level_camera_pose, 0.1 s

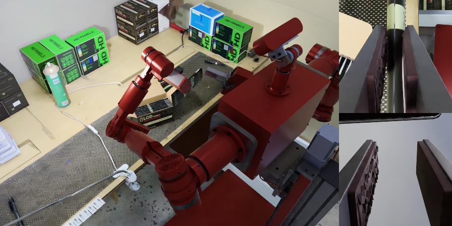R 167 760 971, -92 -30 26, 23 -93 -28, 21. L 42 750 856, 35 83 44, 73 5 -68, 8. Camera 977, 0 72 69, 100 0 0
R542690493408470526523407472021 L510687464535583544573505432008

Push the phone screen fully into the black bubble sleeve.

R540689494408470526523407473014 L510687464535583544573505432000
